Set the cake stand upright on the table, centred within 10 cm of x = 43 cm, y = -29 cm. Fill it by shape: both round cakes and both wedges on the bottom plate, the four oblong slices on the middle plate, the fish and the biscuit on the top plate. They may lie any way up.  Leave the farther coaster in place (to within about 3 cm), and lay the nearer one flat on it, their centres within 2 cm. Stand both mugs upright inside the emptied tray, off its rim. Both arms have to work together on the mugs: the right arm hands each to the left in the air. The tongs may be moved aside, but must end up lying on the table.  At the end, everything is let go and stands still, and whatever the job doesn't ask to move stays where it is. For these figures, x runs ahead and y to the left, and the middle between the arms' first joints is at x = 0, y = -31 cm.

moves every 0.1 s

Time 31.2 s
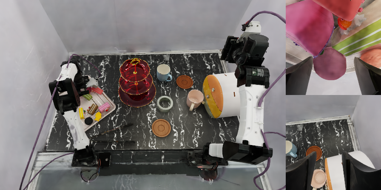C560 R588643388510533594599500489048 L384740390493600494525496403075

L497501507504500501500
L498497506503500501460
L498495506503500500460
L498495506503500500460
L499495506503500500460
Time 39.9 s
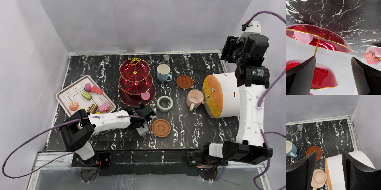C560 R588643388510533594599500489048 L477725357499582557417531454065

L448495503496468450500
L453499510493467452500
L457502515490466455500
L458504517488465456500
L459503520487465458500
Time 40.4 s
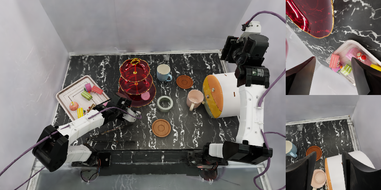C560 R588643388510533594599500489048 L452722364515581557472559424065

L460502522487464460500
L463501521486463463500
L466498522485462464500
L466498521483459467500
L464500517480457468500
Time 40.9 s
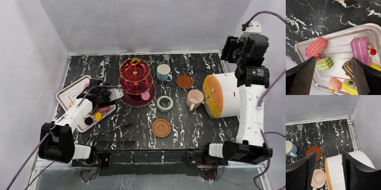C560 R588643388510533594599500489048 L431722375517581555536547419065

L466499516479454471500
L468498515478452472500
L469498514477449475500
L469498512477447478500
L469499509476446481500
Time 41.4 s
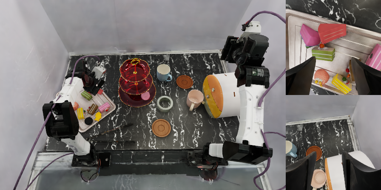C560 R588643388510533594599500489048 L416719386511587548581520445065

L470499507476445483500
L470499505475444486500
L470499504474443489500
L473502502475445491500
L476505499475447493500
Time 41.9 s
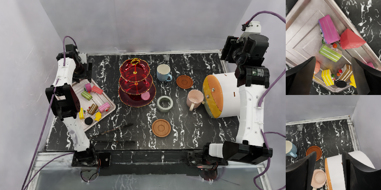C560 R588643388510533594599500489048 L402717398499595531600499508065

L483516494476456495500
L488524494477465496500
L496530492481478496500
L502531494486487496500
L504521489490493497500
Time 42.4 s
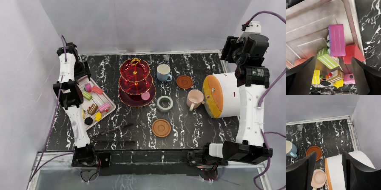C560 R588643388510533594599500489048 L398727402496599512592499539065

L503507491494495498500
L502499493497496499500
L502498493497497499500
L502501492496497499500
L502501492496497499500
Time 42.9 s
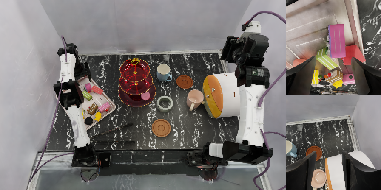C560 R588643388510533594599500489048 L398727402496599511592499540065

L502501493496497499500
L502502493496497499500
L502502493496497499500
L502503492496497499500
L502503492496497499500
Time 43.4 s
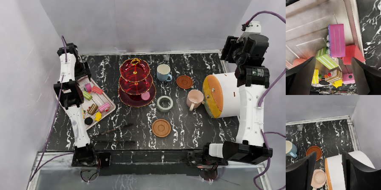C560 R588643388510533594599500489048 L398727402496599511592499540065

L502503492496497499500
L502503492496497499500
L502503492496497499500
L502503492496497499500
L502503492496497499500
L502503492496498499500
L501503494497499499500
L501502495
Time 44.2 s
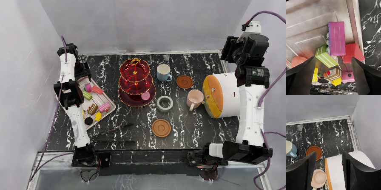C560 R588643388510533594599500489048 L398727401496599509591499542065

L501503497
L500503497
L501503497
L501503497
L501502497
L501503497
L499514501501499500500
L498525506504499501500
L498534506504499501500
L497526511508499502500
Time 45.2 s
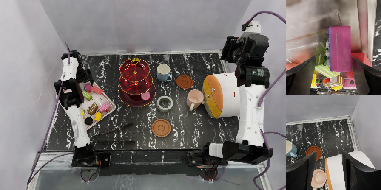C560 R588643388510533594599500489048 L399740397498600501590501543065

L496510515510499502500
L496503513509499502500
L497497511507499502500
L497495509505499501500
L497495509505499501460
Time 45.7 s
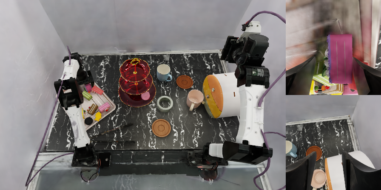C560 R588643388510533594599500489048 L399742398498600503590500543065

L497495509505499501460
L497495509505500501460
L497495508504500501462
L497495508505500501462
L497495508505500501462
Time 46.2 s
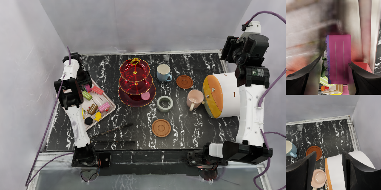C560 R588643388510533594599500489048 L399743398498600503590500544039

L500478505504500500490
L503461501503499499490
L510452503504497496490
L517451503504496493490
L526459500502494491490
L533465499501493489490
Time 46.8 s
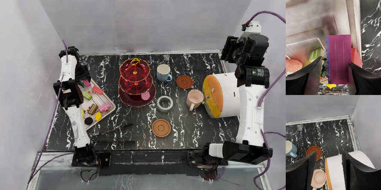C560 R588643388510533594599500489048 L400731401500600508588496547039

L542465499501490485490
L549465499501488483490
L568466501499482477490
L583465502497477473490
L593474503492474471490
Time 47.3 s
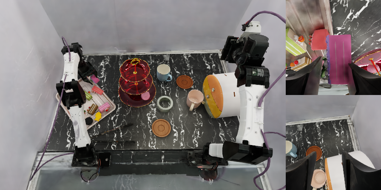C560 R588643388510533594599500489048 L419722402519598509574480564039

L598483503487473471490
L588492502486477474490
L577502501485480477490
L561506500488485480490
L551507500490489483490
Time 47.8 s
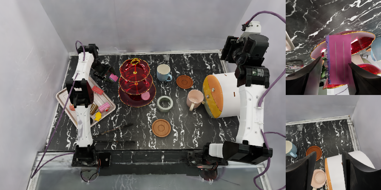C560 R588643388510533594599500489048 L448721401541591500552477582039

L543503502495491484490
L541497504499493485490
L541497502500495484490
L542490502502496484490
L543485501504497484490
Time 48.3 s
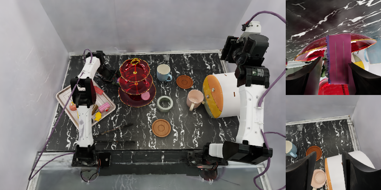C560 R588643388510533594599500489048 L459730400552585495541480589039

L541482499505497484490
L536485499505498486490
L533490498505499487490
L524499498503500491490
L515508496500500495490
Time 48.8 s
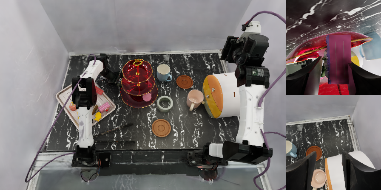C560 R588643388510533594599500489048 L466730400561580499534475590039

L510508496
L508508495
L508507494
L507507493
L508507493
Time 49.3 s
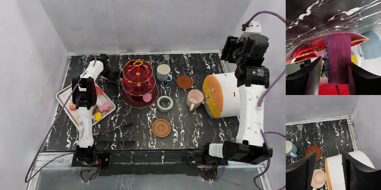C560 R588643388510533594599500489048 L467730400562579500533474591039

L507507493
L507507493
L507507493
L499500492494500502490
L491492491489499504490
L487485492487498506490
L486478492486497506490
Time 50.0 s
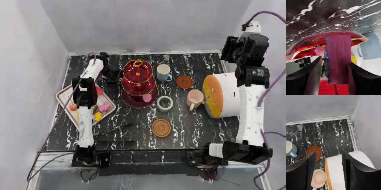C560 R588643388510533594599500489048 L466729401560580498533478592039

L485479484484497506490
L485482477482498506490
L493488476484500504490
L502493478488501502490
L505496483491501500490
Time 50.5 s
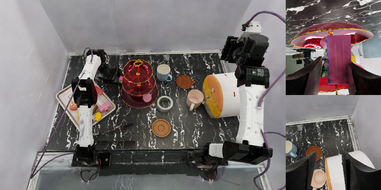C560 R588643388510533594599500489048 L462722398554583488532492595039

L505496488494501500490
L504497491496501500490
L504497492497501499490
L505497494
L505497494
L505497494
L505497494
L505497494
L505497494
L505497494
L505497494
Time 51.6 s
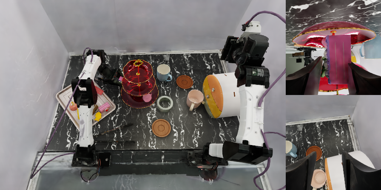C560 R588643388510533594599500489048 L462722397554583486532495595038

L504497494
L503497495
L503497496
L503498497
L503498497
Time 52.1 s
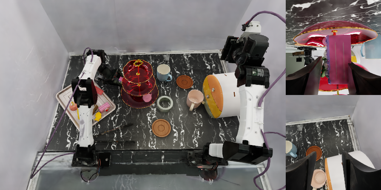C560 R588643388510533594599500489048 L462722396554583485532496595038

L503497497
L503498497
L503498497
L503497498
L503497498
L503497498
L503497498
L503497498
L512497492498502495490
L522497486495503492490
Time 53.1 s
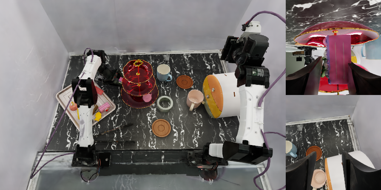C560 R588643388510533594599500489048 L462723395554582483532498595038

L525501486494503488490
L525503489495503486490
L520508494497502489490
L516514498499502493490
L511520502502503499490
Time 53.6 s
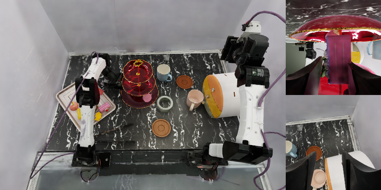C560 R588643388510533594599500489048 L469725391561576476534502594038

L509523503503503504490
L508518504504503505490
L507514504503502505490
L503510504502501504490
L500508505502500503490
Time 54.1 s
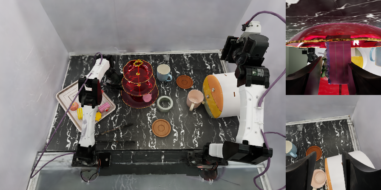C560 R588643388510533594599500489048 L473729390557579475538502593038

L499506505
L499505506
L500504505
L500504505
L500503505
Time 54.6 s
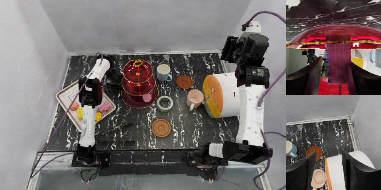C560 R588643388510533594599500489048 L472729391556579476538502593038

L500503505
L500503504
L500503504
L500503504
L500503504
L500503504
L500503504
L500503504
L500502503
L500502502
hold
